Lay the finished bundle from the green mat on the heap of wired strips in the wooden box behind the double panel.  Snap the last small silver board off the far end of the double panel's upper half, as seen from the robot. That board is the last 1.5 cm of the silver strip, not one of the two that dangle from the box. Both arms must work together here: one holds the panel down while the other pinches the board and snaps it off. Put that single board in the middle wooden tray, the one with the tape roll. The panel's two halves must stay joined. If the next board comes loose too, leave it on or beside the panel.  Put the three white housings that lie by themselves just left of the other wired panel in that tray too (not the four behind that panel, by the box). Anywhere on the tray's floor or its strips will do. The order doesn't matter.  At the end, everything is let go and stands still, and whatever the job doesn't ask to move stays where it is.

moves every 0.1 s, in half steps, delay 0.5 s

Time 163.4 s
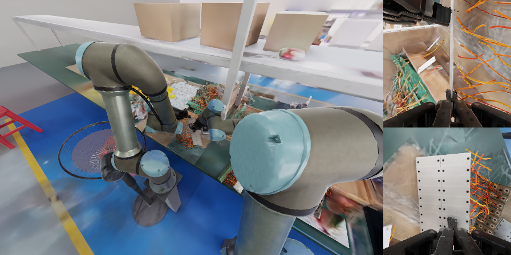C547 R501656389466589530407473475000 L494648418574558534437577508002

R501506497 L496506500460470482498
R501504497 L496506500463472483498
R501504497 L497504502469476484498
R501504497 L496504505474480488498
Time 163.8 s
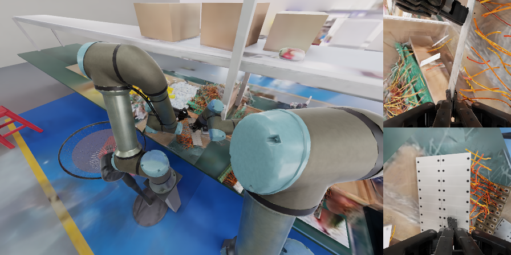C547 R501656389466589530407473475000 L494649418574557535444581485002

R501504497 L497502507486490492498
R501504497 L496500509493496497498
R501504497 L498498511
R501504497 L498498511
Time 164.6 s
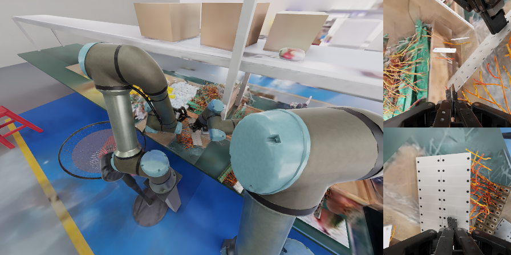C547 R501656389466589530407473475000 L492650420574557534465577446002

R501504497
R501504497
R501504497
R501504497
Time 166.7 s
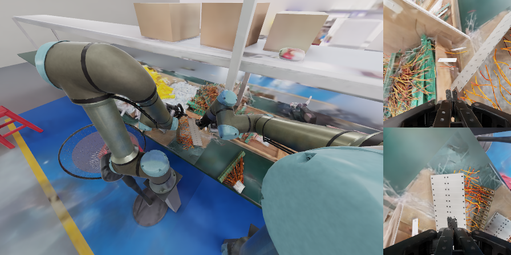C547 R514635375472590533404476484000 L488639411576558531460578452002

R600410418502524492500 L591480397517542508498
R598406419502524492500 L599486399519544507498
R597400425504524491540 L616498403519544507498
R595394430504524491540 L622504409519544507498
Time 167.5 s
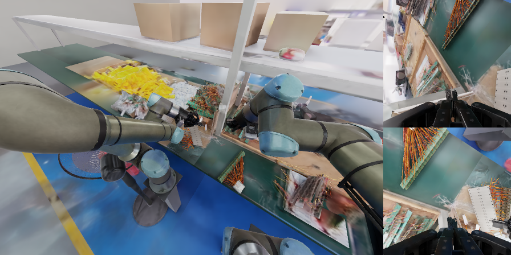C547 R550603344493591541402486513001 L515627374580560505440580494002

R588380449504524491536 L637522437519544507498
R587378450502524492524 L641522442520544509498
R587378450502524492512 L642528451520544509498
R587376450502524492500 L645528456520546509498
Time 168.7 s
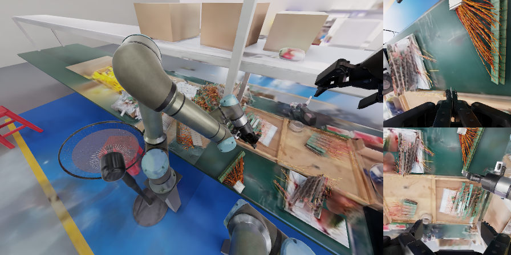C547 R597542315526587542415499553087 L590637342557576469457559568002

L645542498519544507498
L645544498519544507498
L633548496516538506498
L618554496513528506498
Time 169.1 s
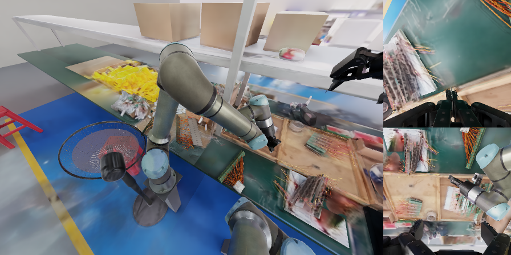C547 R600538314528587541417500555087 L616644341544583465476548584002

L592564496508516505498
L578570493504508502498
L551566494
L533556493
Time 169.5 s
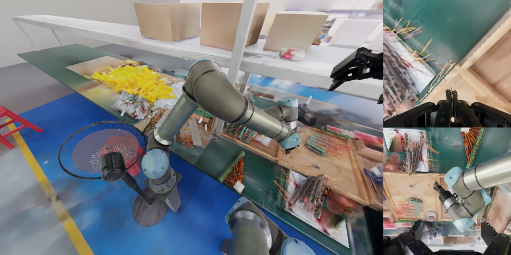C547 R600538314528587541417500555087 L643651341531589465498537593002

L512540497
L505532497
L501520497500500500522
L499514498498500501522
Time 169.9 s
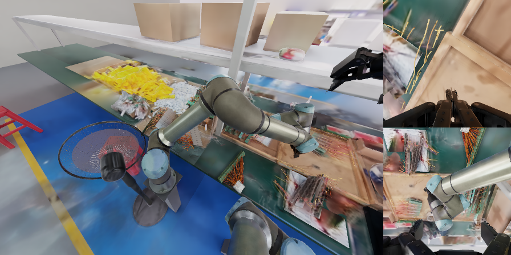C547 R600538314528587541417500555087 L659661340525591466507533594002

L499508498499500503522
L499506498499500503510
L500504500
L499506498
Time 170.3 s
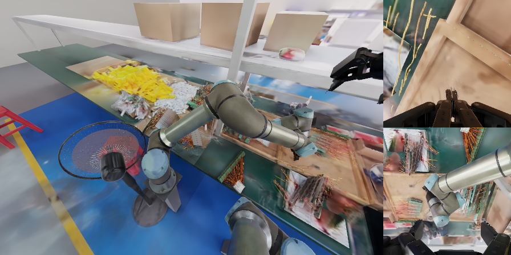C547 R600538314528587541417500555087 L662668340526591466507533594002

L499506498
L499504498
hold
hold
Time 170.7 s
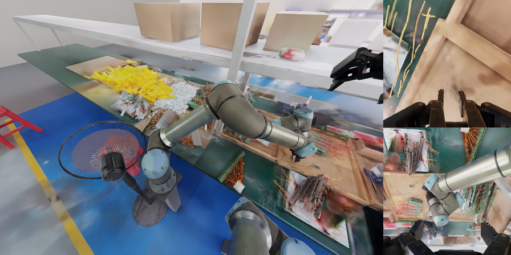C547 R600538314528587541417500555087 L662668340525591466507533594024

hold
hold
hold
hold
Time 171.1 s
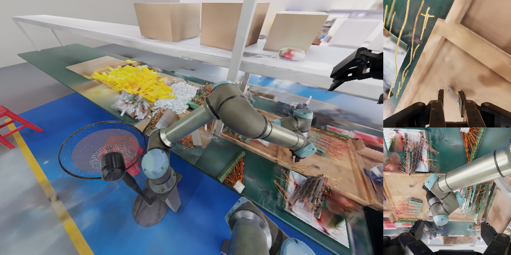C547 R600538314528587541417500555087 L662669340525591466507533594024

hold
L494484506
L489468512
L464442514502504496540
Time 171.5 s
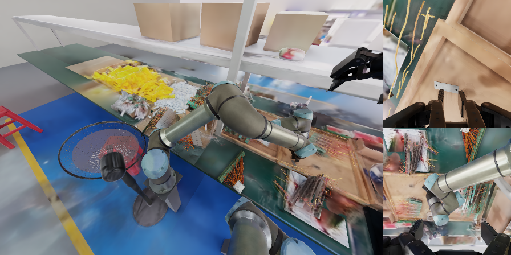C547 R600538314528587541417500555087 L662669340525591466507533594024

L441428511503508493540
L403428493505516490540
L383438477507522489540
L365452462508526486532
L367456459509526485519
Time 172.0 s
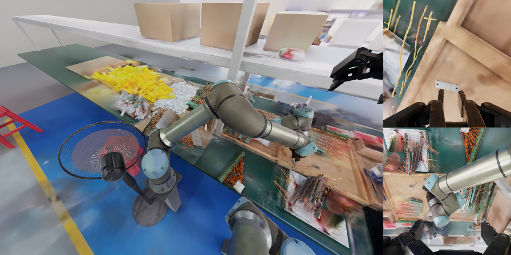C547 R600538314528587541417500555087 L661666340524591466507533594024

L365470455508524486507
L365478451508526486500
L364492446508526486500
L365498444509526485500
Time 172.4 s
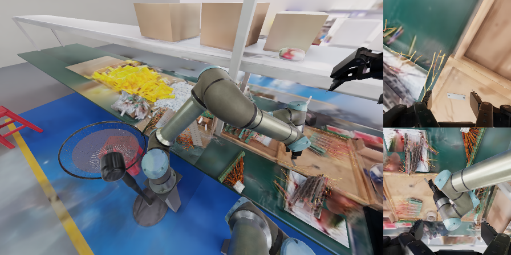C547 R600538314528587541417500555087 L644655339526590466518529594067

L365502444509524485500
L365502444508526486500
L365502444508526486500
L365504444508526486500
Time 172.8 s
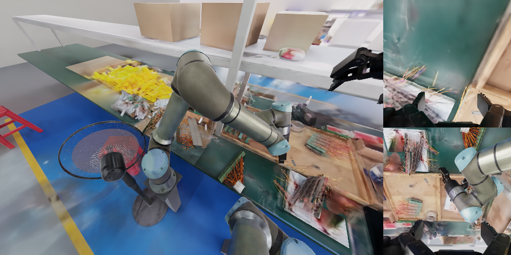C547 R600538314528587541417500555087 L619650330529590466535523591080

L366504445508524486500
L366504445508526486500
L384504451506522487500
L398504458507520489500
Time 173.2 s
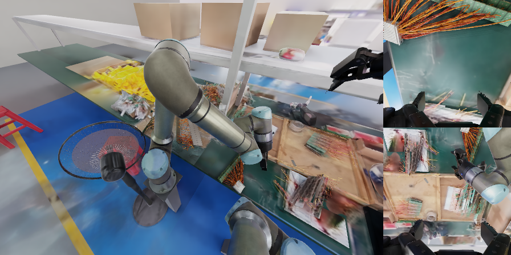C547 R600538314528587541417500555087 L595650320532589466551514585080

L432502472505512492500
L452500481504510495500
L481500493
L491500496
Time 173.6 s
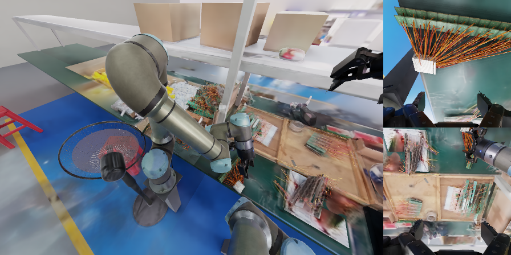C547 R600538314528587541417500555087 L571651310534587465565505576080

hold
hold
hold
L503516498
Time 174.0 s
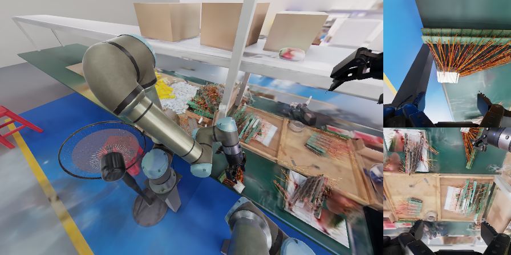C547 R600538314528587541417500555087 L559651305535587465571500571080

L507532493
L516560485
L522576479
L523580476
L521570477
L516550480
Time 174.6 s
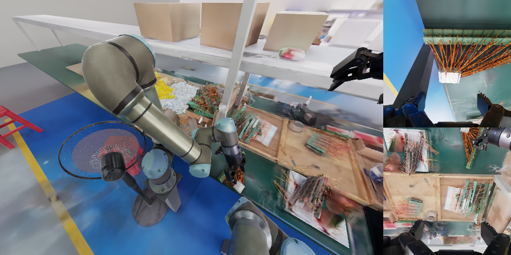C547 R600538314528587541417500555087 L559653304535587465571500570080

L514540484
L511524488
L511520491
L507510496499500498460
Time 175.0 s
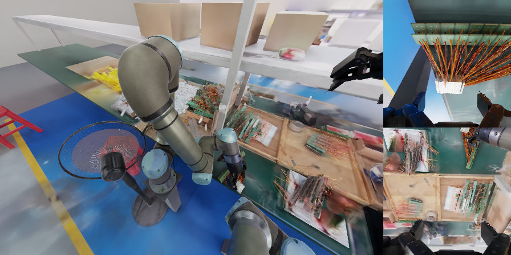C547 R600538314528587541417500555087 L563665300535587465571500570080

L505506497500500500460
L502500499500500500460
L498500501500500500460
L498498501500500500460
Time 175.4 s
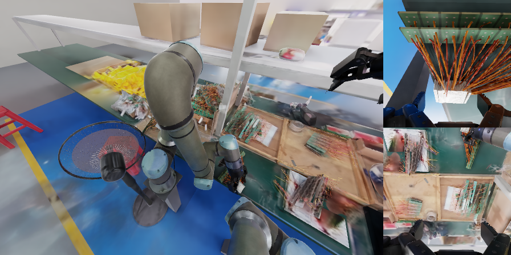C547 R600538314528587541417500555087 L565672298535587465571500570080

L498498501500500500460
L500480500500500500460
L503460501499500498460
L503432501
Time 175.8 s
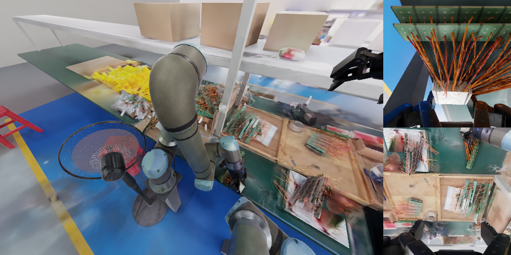C547 R600538314528587541417500555087 L566673297535587465571500570050

L500420500
L502428499
L502446499
L502476499
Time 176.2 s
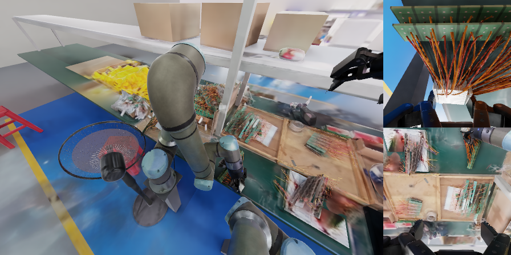C547 R600538314528587541417500555087 L565672297535587465571500570049

L500488500
hold
hold
L492484505501494502490
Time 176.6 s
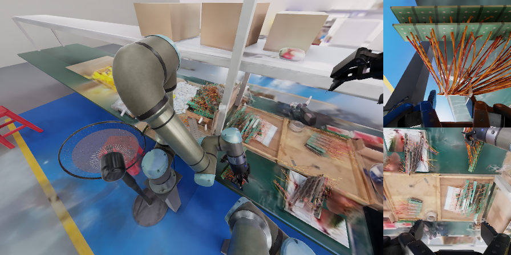C547 R600538314528587541417500555087 L565659297535586464571500570049

L480468510502486503490
L459430521502468506490
L444406531502456506490
L432388546503450505490
L429392557505452504490
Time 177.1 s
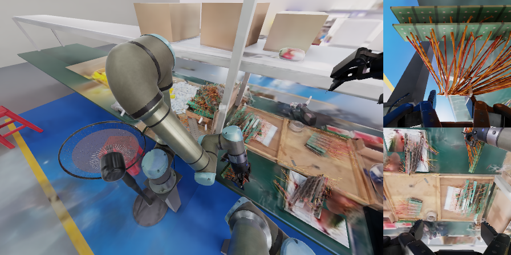C547 R600538314528587541417500555087 L565657297535586464571500570049

L427402575507456503490
L430410587506458501490
L433430604508466497490
L437442613508472495490
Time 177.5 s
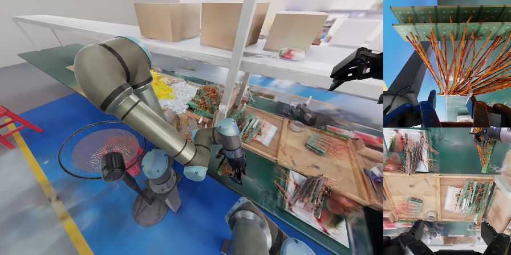C547 R600538314528587541417500555087 L558644302539588473555501583049

L442462625512482493490
L445472630512486493490
L448484635514490491490
L448488635514492491490
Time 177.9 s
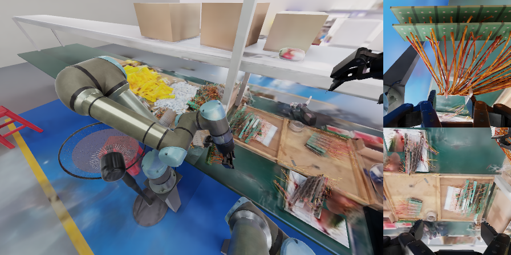C547 R600538314528587541417500555087 L545627315542590488531499595049

L449490636512494490490
L449492636514494491490
L449492636514494491490
L451490635514494491490
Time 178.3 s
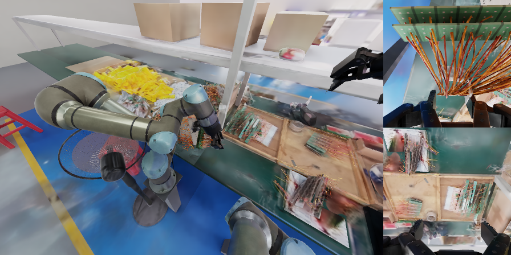C547 R600538314528587541417500555087 L534620338547588499519491598049

L462490638512494490490
L473492640511496488490
L496496635511500488490
L508498628510504489490
